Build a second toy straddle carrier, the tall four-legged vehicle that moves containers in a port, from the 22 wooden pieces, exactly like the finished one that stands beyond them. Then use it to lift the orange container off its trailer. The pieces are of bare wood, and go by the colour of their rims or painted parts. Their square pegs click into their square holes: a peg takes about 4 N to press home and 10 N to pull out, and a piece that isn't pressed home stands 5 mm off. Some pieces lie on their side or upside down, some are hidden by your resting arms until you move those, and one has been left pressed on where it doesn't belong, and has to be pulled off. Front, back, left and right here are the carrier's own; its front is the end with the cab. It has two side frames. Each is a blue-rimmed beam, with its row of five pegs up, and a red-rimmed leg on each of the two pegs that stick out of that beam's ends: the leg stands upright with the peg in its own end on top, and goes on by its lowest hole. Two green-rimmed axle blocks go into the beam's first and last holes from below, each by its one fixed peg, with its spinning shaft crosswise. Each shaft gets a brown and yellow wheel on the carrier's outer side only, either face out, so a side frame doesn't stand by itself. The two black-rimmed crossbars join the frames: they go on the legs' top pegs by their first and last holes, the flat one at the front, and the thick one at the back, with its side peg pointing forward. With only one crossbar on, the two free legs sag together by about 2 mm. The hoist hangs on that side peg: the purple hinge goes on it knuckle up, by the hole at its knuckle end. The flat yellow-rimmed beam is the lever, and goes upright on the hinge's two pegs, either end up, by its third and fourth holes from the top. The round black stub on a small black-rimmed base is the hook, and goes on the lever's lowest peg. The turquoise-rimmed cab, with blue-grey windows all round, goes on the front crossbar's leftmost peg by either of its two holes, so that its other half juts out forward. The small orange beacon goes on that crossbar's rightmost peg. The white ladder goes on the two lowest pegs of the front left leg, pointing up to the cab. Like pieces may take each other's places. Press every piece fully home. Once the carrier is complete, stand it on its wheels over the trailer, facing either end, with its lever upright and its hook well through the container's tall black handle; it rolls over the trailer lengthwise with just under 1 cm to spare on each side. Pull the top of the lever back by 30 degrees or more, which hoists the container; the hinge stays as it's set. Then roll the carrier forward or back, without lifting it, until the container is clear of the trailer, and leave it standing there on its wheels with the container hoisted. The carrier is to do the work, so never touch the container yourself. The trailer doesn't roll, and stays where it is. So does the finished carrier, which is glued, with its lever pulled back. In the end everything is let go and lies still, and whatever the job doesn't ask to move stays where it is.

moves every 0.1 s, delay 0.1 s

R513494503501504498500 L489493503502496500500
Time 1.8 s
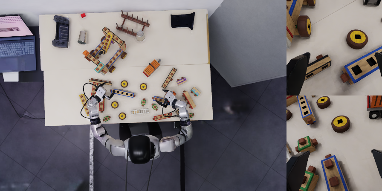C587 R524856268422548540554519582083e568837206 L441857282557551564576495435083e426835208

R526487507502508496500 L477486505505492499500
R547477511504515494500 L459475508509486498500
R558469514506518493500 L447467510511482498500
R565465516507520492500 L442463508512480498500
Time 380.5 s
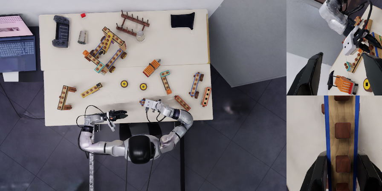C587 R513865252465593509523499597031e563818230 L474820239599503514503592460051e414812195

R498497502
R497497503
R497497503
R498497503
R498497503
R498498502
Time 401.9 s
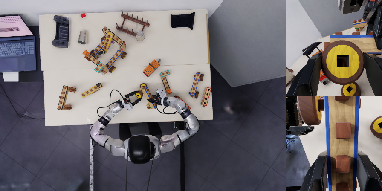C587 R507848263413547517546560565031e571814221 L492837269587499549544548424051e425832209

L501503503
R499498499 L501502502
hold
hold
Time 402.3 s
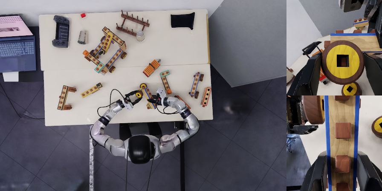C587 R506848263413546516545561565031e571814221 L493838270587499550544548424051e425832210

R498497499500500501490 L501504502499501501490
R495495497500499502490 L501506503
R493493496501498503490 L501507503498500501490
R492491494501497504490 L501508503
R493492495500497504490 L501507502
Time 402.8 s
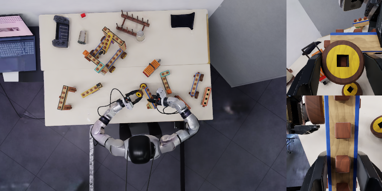C587 R506848263413547517545560565031e571815221 L493839271587499549543548424051e426833210

R494493496500497504490e499505500 L500506502
R493493496500497504490 L500506501
R494493496501497504490 L500506501
R497496498501498502490 L500503500
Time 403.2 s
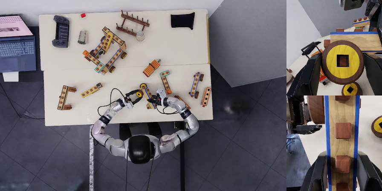C587 R506848263413547517546561565031e571815221 L493839271587499549543548423051e426833210

R499499500501499501490 L500501500499500501490
R500500501 L499498497
R501501501500500500490 L497495495500500500490
L498496496
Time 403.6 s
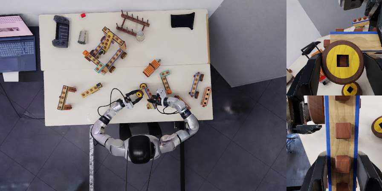C587 R506848262413546516544561566031e571816221 L493838270587500549543548423051e426832210

R502501502 L499497497
R502501503 L499497499
R502501503 L499498499
R502501504 L499498499
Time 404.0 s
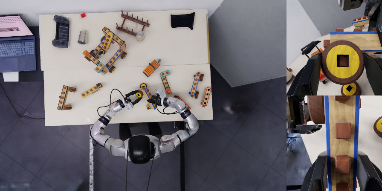C587 R506848262412546515544561566031e571816221 L493838270587500549543548423051e425832210

R502501503 L499497499
R502501503 L499498499
R502501503
R503502503
R503502503
R502501502
R502501502
R502501502
hold
R501501501
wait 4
L500499500500500500522
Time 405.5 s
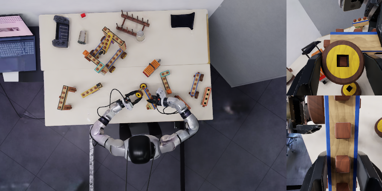C587 R506847262412546515543561566031e571816221 L492838270587500549543548423053e425832209

L500500500500500500522
L500500500500500500517
R496499493498497502490 L499501503
R496499494498497502490 L500501502
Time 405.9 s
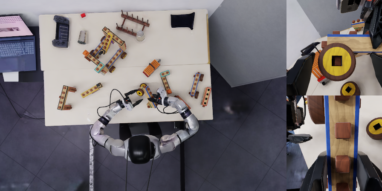C587 R507848264414547518546560565031e571815221 L493838269588500548543548423071e425832209

R497499495 L499501502
R498500497
R507493500501499500490 L493500497
R516487502503498499490 L486500493
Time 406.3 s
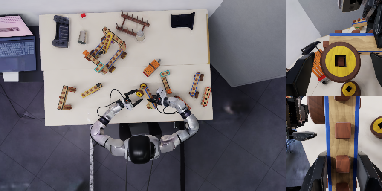C587 R507847263413546516544561566031e572814220 L492838269587500549543547423071e424831208

R530478503503498498490 L479502488499499500500
R538471504502498499490 L478502485498498499500
R539470503500500500490 L491514496489489498500
R536473501498502501490 L505525508481480498500
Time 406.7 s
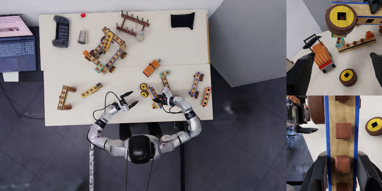C587 R518839263413547515543559568031e574808217 L484841266584503555548544424071e422831205

R527480501498503501490 L514537515474474498500
R520485501499503501490 L516546515470473500500
R511491501 L516547515470472500500
R507496502 L515549514469472501500
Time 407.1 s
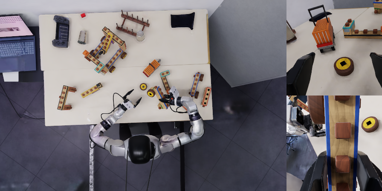C587 R525833263412546516544561566031e575804215 L490855274559524578577514438071e429837208

R503499502e500505500 L512546512472475502500
R503500502e500505500 L509542511474478503500
R503499503 L503533509481483503500
R504498503 L503523507486487502500
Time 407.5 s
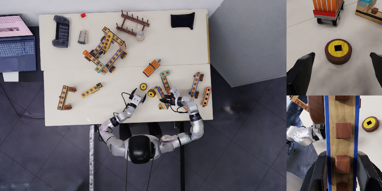C587 R525832263412545516544561566031e575804215 L494868277538547579590500457071e438842214

R503500502 L500513504493493502500
R502501501 L500505502498497501500
L501500499
L502499499
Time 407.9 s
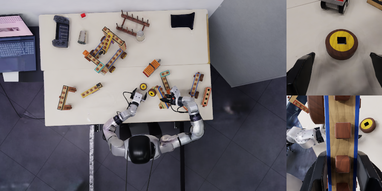C587 R526833264413546517545560566031e575804215 L494870278534551579592498461071e442844215

L502498499
L502498500
L503499499
L503499499
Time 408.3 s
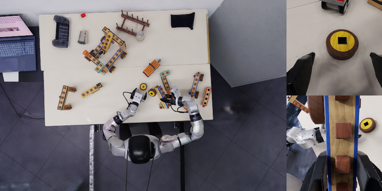C587 R526832264413546517545560566031e575804215 L494870278534551579592499461071e442844215

L502500499
hold
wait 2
L502501503
L503502505
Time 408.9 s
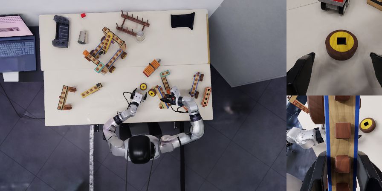C587 R526833264413546517545561566031e575804215 L494870278534550579592499461071e442844215

L503507512
L505510517499500501500
L505512519
L503513518
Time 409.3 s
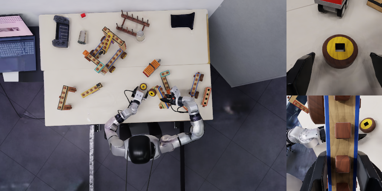C587 R526833264413546517545561566031e575804215 L497872282535551579592499460071e445843218

L501510514
L500507511
L499504506500499501460
L499502503501500501460
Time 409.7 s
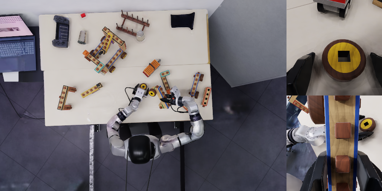C587 R526833264413546517545561566031e575804215 L498875286534551579592499461058e448843219

L499500502501500501460
L500500501500500500460
L499501502500499500460
L499500501500500500460
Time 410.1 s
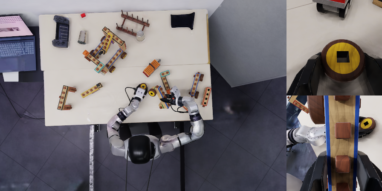C587 R526833264413546517545561566031e575804215 L498875286534551579592500460051e449843220

hold
hold
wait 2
L500493500
L500486500
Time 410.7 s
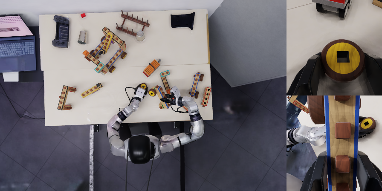C587 R526833264413546517545561566031e575805215 L498875286535551579592500460051e448843220

R492507501500499501490 L496475499503501498490
R485514502500498503490 L490467500506502496490
R481522506500502506490 L481461496515509490490
R481527508500506509490 L474458491523515484490
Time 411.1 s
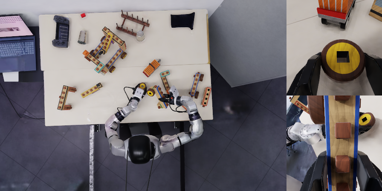C587 R522837265411543516542563566031e575808216 L495866286540545580590499456051e442841217

R487521508500508509490 L482453482530521485490
R492512508500507508490 L500446475534525486490
R497504505501505504490 L514450463534527492490
R498500503501502502490 L518457455533527496490
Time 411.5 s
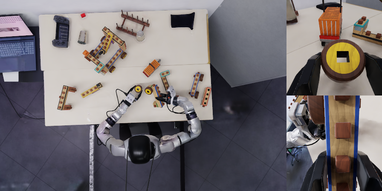C587 R519844267409535524542567561031e574815216 L492850276568505573572508432052e431840208

R499498501e499506499 L528468447531527502490
R499497500e499506500 L535479440529528505490
R500498501 L541490439526526509490
L545499440523524511490
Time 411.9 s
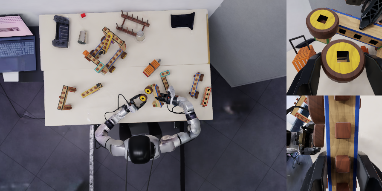C587 R519843267409534524542567561031e574816215 L504843257588490546546538420052e430841206

L540505454517519509490
L533507468513514507490
L519510486506507504490
L509512498502503502490
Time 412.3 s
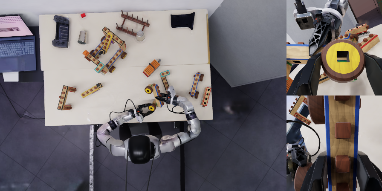C587 R519843267409535524542567561031e574816215 L515843247595491530530553421052e433842207

L502509502
L500504501
L500502499
hold
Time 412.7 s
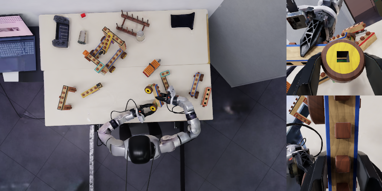C587 R519843267409535524542567562031e574816215 L516845248595492529529554421052e434843208

hold
hold
hold
L500503501
L500506503498499499490
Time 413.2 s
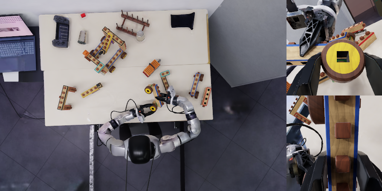C587 R519843267409534524542567562031e574816215 L516846248595492529529554421052e434843208

L500505503
L500502501
hold
hold
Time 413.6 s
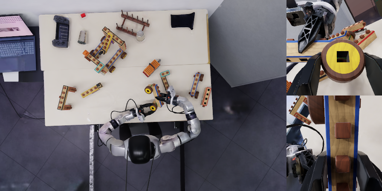C587 R519843267409534524542567562031e574816215 L516847248595492530530553420052e435844208

hold
L500500500
L501501501
L501502502
L500503502
L500501502
L501501502
L501501502
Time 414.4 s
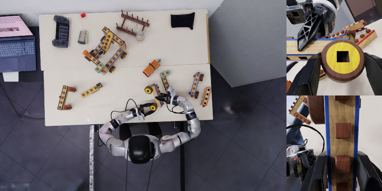C587 R519843267409535524542567561031e574816215 L516848249595492530530552420052e436844208

L501502502
L501502502
L501503503
L501503503
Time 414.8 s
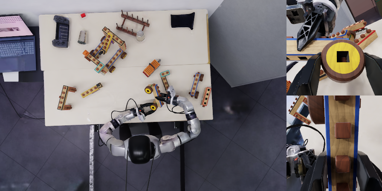C587 R519843267409535524542567561031e574817215 L516848249595491530530552420052e436844208

L501503502
L500502501
hold
hold
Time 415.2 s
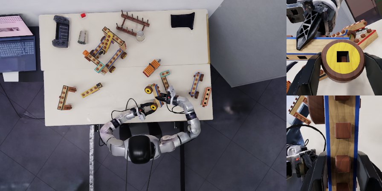C587 R519843267409535524542567561031e574817215 L517849250595491530530552420052e437845209

R498498498499499501490 L501504503
R496496497499499502490 L501507505500500502490
R495495496499498503490 L500510506
R493492495499497504490 L499510506499498503490
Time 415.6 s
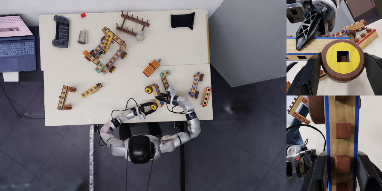C587 R519844267410535525543567561031e574817215 L517850250595491529530552420052e437845209

R494493495499497504490 L499509505499498503490
R494493496500498504490 L499507504499498502490
R494493496500498504490 L499506504499498502490
R495494496500498504490 L498507504499498503490
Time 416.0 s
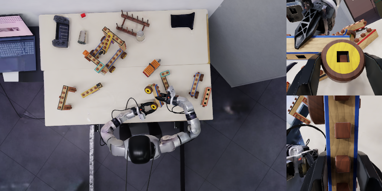C587 R519843267410535525543567561031e574816215 L517850250595490529530552420052e438845209

R497496497499498502490 L499504502499499502490
R499498499500499501490 L500501500500500501490
R500500499 L499497498
R501501500500500500490 L498494495
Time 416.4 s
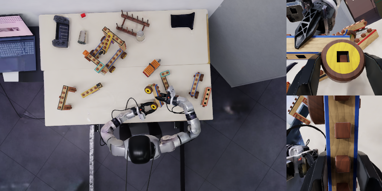C587 R519843267410535525542567561031e574817215 L517850250595491529530552420052e438845209

L499495496
R501502501e499505500 L499496497
R501502502e499505500 L500497499
R502501502 L500497499
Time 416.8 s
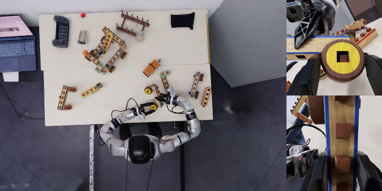C587 R518843266409534523541568561031e574817215 L517849250595492530529553420052e437844209

R502501502 L500497499
R502501502 L500497499
R502502502 L500497499
R502502502 L500497499
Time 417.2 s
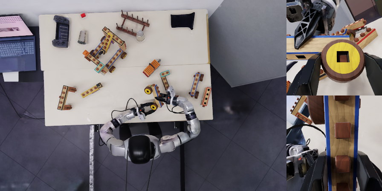C587 R518843266409534523541568561031e574818215 L517849250595492530530552420052e437844209

R502501502 L500498499
R502502502 L500498499
R501501502 L500498499
R501501502
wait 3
L500498499501501499521
L500499499500501499521
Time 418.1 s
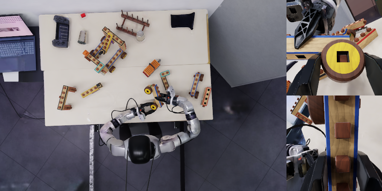C587 R518843267409534523541567561031e574818215 L517849249595492530529552420054e437844209

L500500500500500499518
R497497496499498502490 L499505504
R497497496 L499505504
R498498497 L500504502
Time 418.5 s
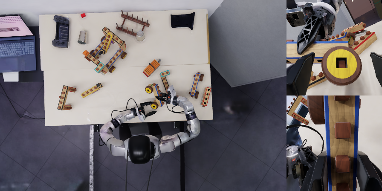C587 R519844267410536525543566561031e574818215 L517848249595490529530552420072e437844209

R499499498 L500502501
L492502498
L485502495
L472500491501499499480
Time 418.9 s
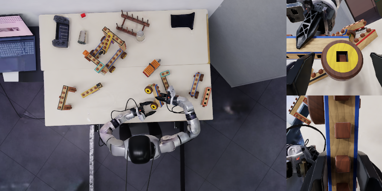C587 R519843267409535524542567561031e574818215 L514850249595492530530552420072e434844206

L464498489501497498480
L449492493500484493488
L440486497500473489500
L433484500501466487500
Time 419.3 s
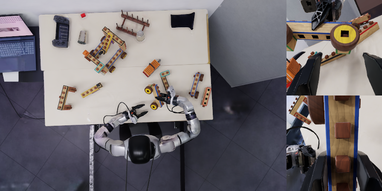C587 R519843267409535524542567561031e574818215 L493851247584488553552547428052e426839194

L432482502502464487500
L430484503502463487500
L429487502502463488500
L428491502502463488500
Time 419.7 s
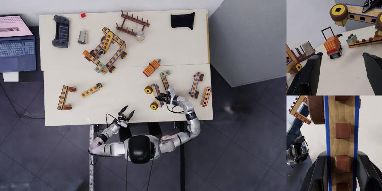C587 R519843267409535524542567561031e574818215 L467847247547478585585536462052e422835180

L427494501501462489500e504495471
L425497501500462489500e507498474
L424499501499461489500
L423501501499461489500
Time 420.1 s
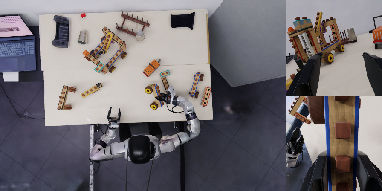C587 R519843267409535524542567561031e574818215 L444846247506475597597524501052e423834172

L423505500497461489500
L423508499497461488500
L423510498496461488500
L423511497497461488500
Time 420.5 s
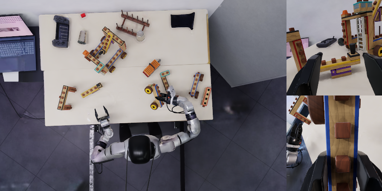C587 R519843267409535524542567561031e574818215 L418848247457479588588510546052e425836172

L423512496496460489500
L422515495496460489500
L422517494495460488500e506516527
L428518492496463489500e506515530
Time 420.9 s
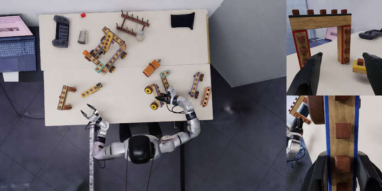C587 R519843267409535524542567561031e574818215 L392852248419490558558500581052e426840179

L435517491495467491500
L450512491496475494500
L463510491496481496500
L479506493497490498500
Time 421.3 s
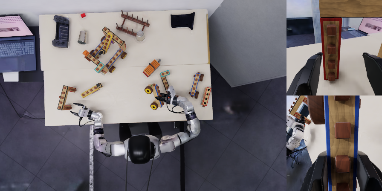C587 R519843267409535524542567561031e574818215 L374857246404502527527498596052e428843190

L490502495497496500500
L496499497
L498497499
L498495500
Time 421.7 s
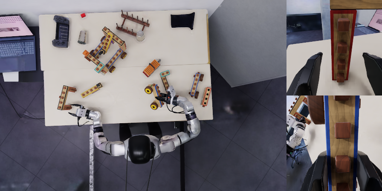C587 R519843267409535524542567561031e574818215 L372858245403504524524499597052e428843191

L498495501
L499496501
L499497500
L500498500
